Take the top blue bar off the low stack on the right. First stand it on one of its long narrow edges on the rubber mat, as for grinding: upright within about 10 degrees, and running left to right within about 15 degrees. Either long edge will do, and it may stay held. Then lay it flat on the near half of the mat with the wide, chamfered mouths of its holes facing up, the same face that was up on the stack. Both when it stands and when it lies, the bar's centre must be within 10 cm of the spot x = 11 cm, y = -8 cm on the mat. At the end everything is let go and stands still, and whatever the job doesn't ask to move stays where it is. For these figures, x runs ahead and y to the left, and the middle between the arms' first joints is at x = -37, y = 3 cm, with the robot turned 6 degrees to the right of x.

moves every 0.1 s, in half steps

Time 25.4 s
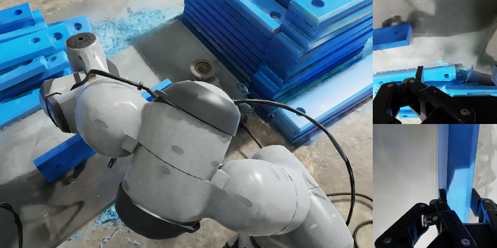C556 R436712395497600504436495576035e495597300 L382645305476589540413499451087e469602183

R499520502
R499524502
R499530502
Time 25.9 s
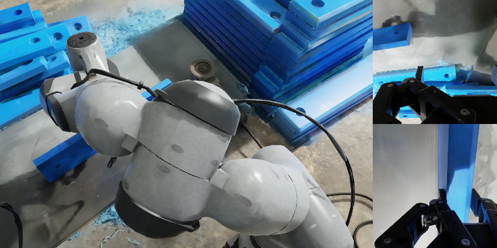C556 R436712395497600504436495576035e495597300 L382645305476589540413499451087e469602183

hold
hold
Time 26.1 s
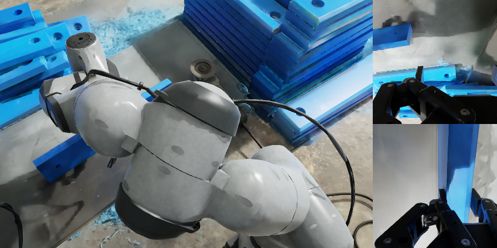C556 R436712395497600504436494576035e495597300 L382645305476589540413499451087e469602183

R500502500500500500514
R500502500500500500512
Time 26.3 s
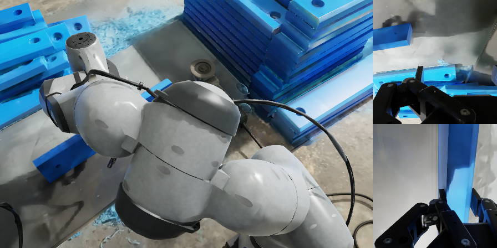C556 R436712395497600504436494576035e495597300 L382645305476589540413499451087e469602183

R500502500500500500512
R505510496498500499505
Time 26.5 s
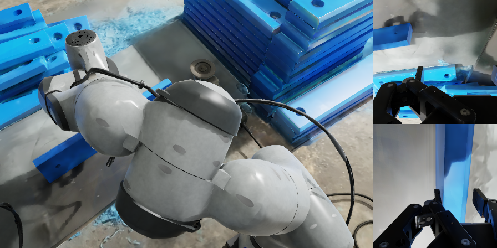C556 R435711395496600504436494576047e495596300 L382645305476589540413499451087e469602183

R506514497
R502508501
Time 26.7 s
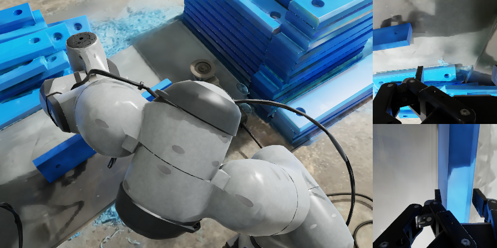C556 R436712395497600505436494576046e495597300 L382645305476589540413499451087e469602183

hold
hold
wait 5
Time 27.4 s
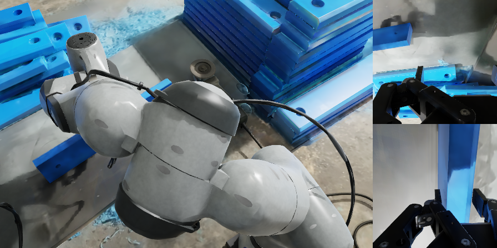C556 R436712395496600504436494576046e495597300 L382645305476589540413499451087e469602183

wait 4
R505498491500500507500
R510498483502500513500
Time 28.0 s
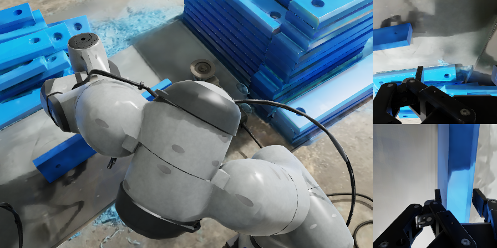C556 R436712394494600505436492576046e496596300 L382645305476589540413499451087e469602183

R520498474505498519500
R522498471506498522500
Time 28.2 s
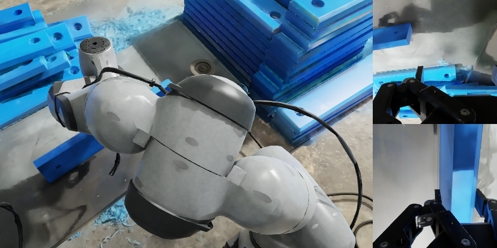C556 R438712392486599507436486576046e501592300 L382645305476589540413499451087e469602183

R524506468506498525509
R525510466506496525509
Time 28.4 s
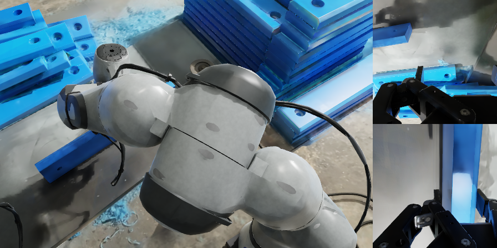C556 R440712389477597509437478575052e506587300 L382645305476589540413499451087e469602183

R521516468506496525517
R517520471506496525510
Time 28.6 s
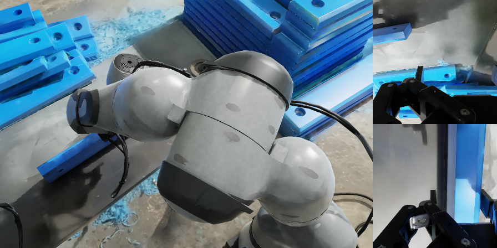C556 R441714386469594511438471573061e511584303 L382645305476589540413499451087e469602183

R516526477507496523521
R515532479508496521513
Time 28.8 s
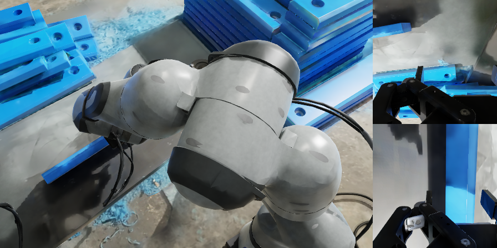C556 R443717384461591512440465572071e513583306 L382645305476589540413499451087e469602183

R509536480509496517520
R503528490509500512511
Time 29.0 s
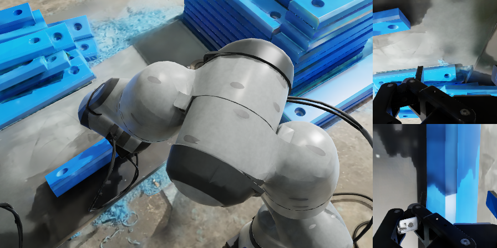C556 R445721381457589514441460570082e512583307 L382645305476589540413499451087e469602183

R495514501508500507508
R497512501
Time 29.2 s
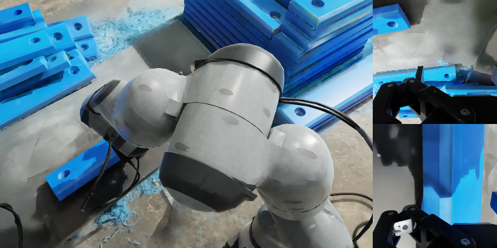C556 R446724381456588516441458569087e510585306 L382645305476589540413499451087e469602183

R497508501
R497506501
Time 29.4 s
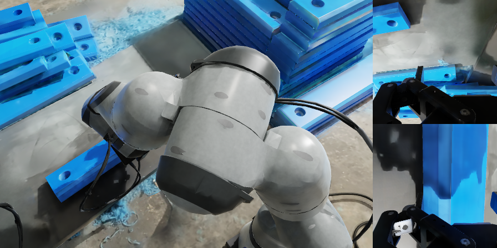C556 R446725380455588516441458569087e509585305 L382645305476589540413499451087e469602183

R499506502
R498500503e493506489
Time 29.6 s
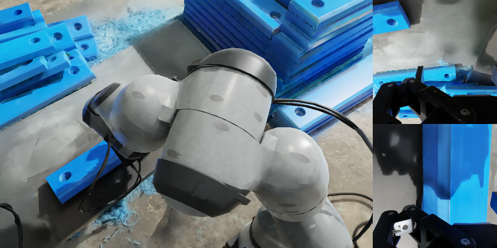C556 R446727380455588516441458569087e508586304 L382645305476589540413499451087e469602183

R500502504e492506490
R501502505
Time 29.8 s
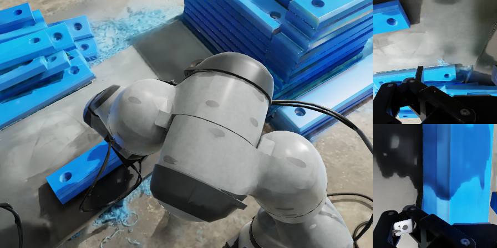C556 R447727379455588516441458569087e507587303 L382645305476589540413499451087e469602183

R503504506
R502498508
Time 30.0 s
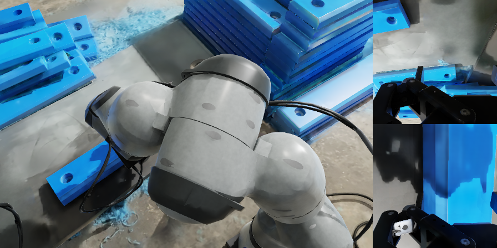C556 R447728379455588516441458569087e506587303 L382645305476589540413499451087e469602183

R499494509
R495492509
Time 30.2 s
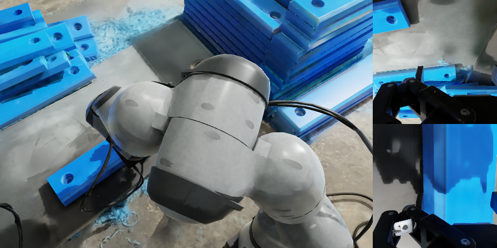C556 R448729379456588516441458569087e506587303 L382645305476589540413499451087e469602183

R493492508
R493492508
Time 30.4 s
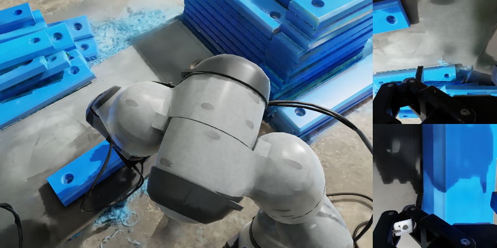C556 R448729379456588516441458569087e506587303 L382645305476589540413499451087e469602183

R493492508
R493492508
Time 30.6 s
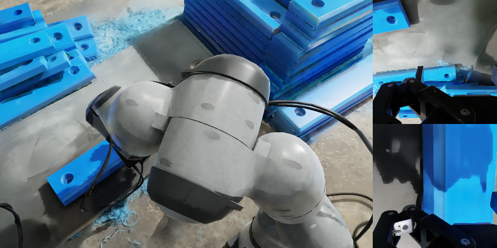C556 R448728380455588516441458569087e506587303 L382645305476589540413499451087e469602183

R494492506
R499496502
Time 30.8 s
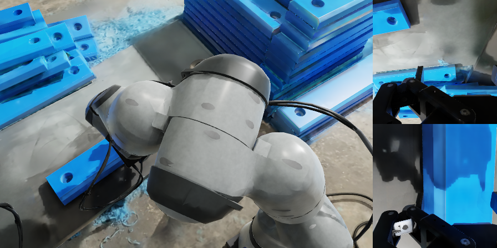C556 R447728380455588516441457569087e506587303 L382645305476589540413499451087e469602183

hold
hold
R503498495
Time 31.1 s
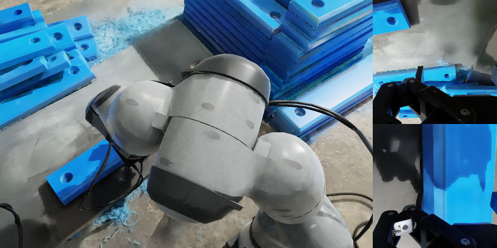C556 R447728380455588516441457569087e506587303 L382645305476589540413499451087e469602183

R509502489
R517500480
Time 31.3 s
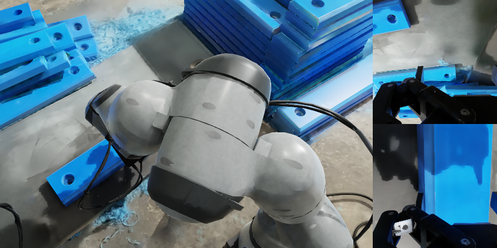C556 R447727380455587517442456569087e506587303 L382645305476589540413499451087e469602183

R500500500
R500500500500500500500
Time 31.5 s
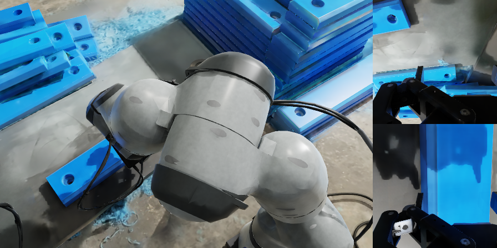C556 R447727380454587517442456568087e507586304 L382645305476589540413499451087e469602183

R497504505
R500510504
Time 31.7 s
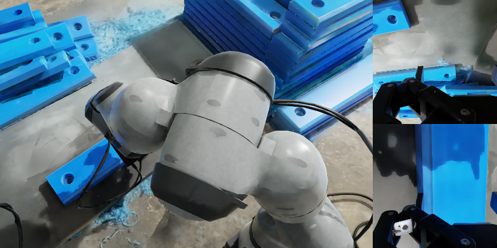C556 R446726381454587518442455569088e507586304 L382645305476589540413499451087e469602183

R498512503e486510496
R499512502
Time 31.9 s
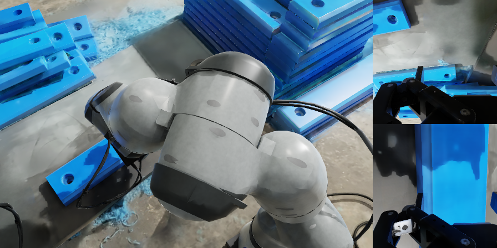C556 R446726381454587517442456569088e507587304 L382645305476589540413499451087e469602183

R499512502
R499512502
R505498496
R510486492
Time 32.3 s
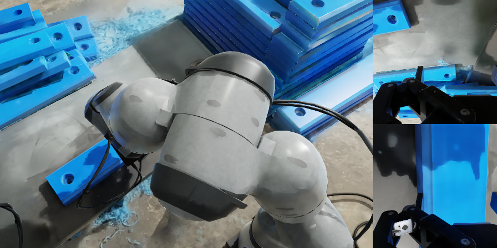C556 R446725381454587518442455568087e508586304 L382645305476589540413499451087e469602183

R513466487
R518458478
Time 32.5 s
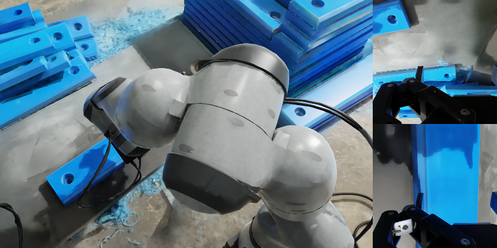C556 R447721381454587518443455568087e513583306 L382645305476589540413499451087e469602183

R515450483
R508444491
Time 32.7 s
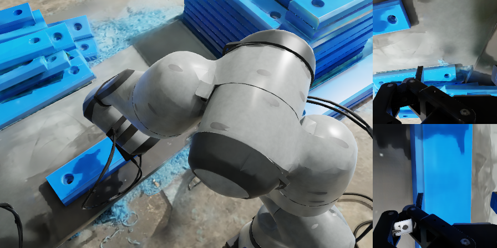C556 R447714380453587518443455568087e521579309 L382645305476589540413499451087e469602183

R504448493
R508460491
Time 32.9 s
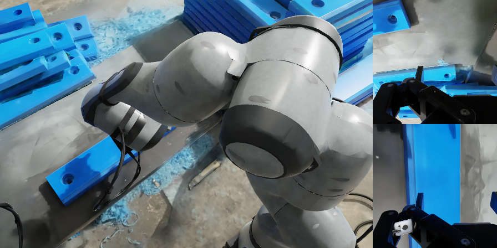C556 R447708381453587518443455569087e530576313 L382645305476589540413499451087e469602183

R510486492
R506502490
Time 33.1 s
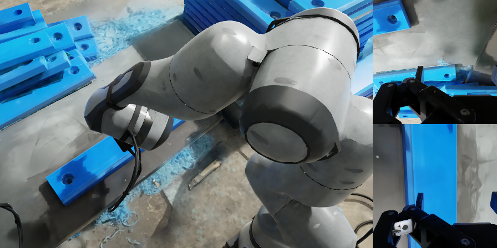C556 R447706381453587518443455569087e534575316 L382645305476589540413499451087e469602183

R506512490
R502510489
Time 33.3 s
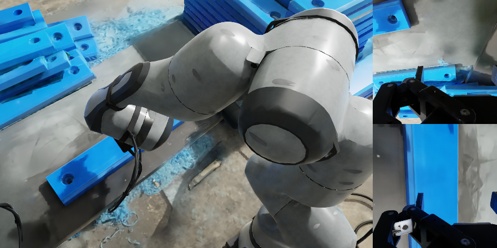C556 R447707381454587518443455569087e534575316 L382645305476589540413499451087e469602183

R503508490
R504506493
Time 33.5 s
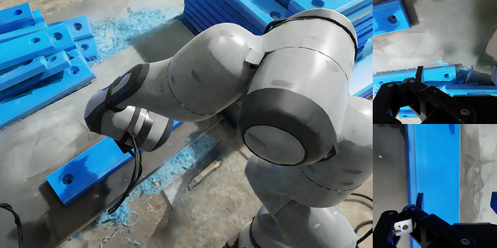C556 R448707380454587517442456569087e533575315 L382645305476589540413499451087e469602183

R503504495
hold
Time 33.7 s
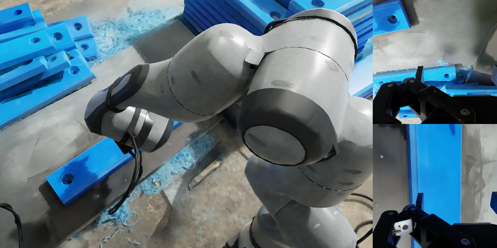C556 R448707380454587517442456569087e533575315 L382645305476589540413499451087e469602183

hold
hold
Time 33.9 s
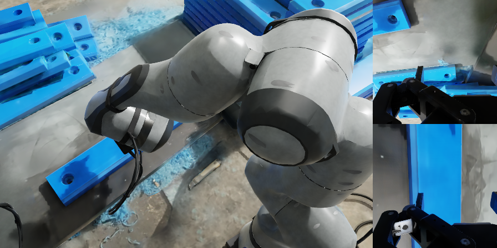C556 R448707380454587517442456569087e533575315 L382645305476589540413499451087e469602183

hold
hold
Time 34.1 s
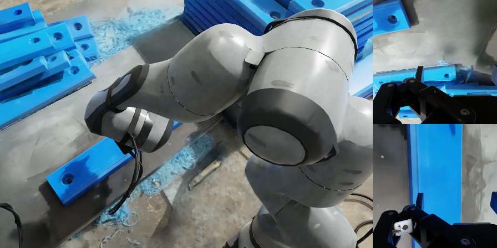C556 R448708380454587517442456569087e533575315 L382645305476589540413499451087e469602183

hold
hold
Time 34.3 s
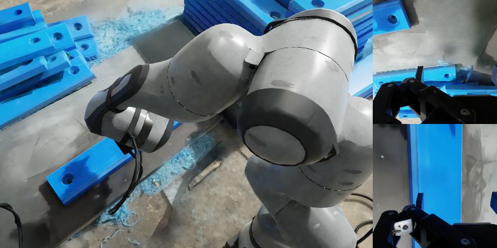C556 R448708380454587517442456569087e533575315 L382645305476589540413499451087e469602183

hold
hold
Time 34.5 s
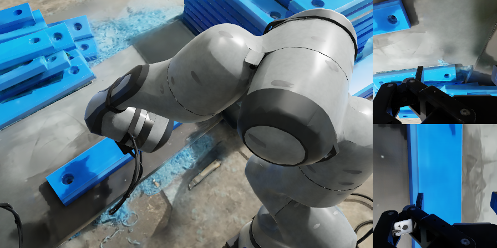C556 R448708380454587517442456569087e533575315 L382645305476589540413499451087e469602183

hold
hold
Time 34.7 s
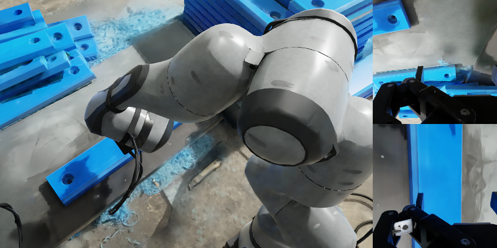C556 R448708380454587517442456569087e533575315 L382645305476589540413499451087e469602183

done
